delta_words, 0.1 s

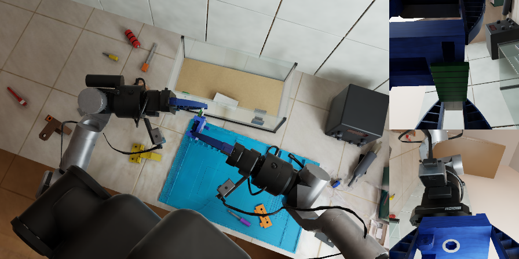R 12 796 208, -89 -2 45, -8 -98 -19, 78. L 20 808 293, 100 -6 -8, 8 98 19, 20. Camera 1055, 0 96 27, 100 0 0

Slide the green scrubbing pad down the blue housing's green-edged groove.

R right 0 tipaway 0 close 41 L left 2 down 1 near 4 tipaway 0 close 20
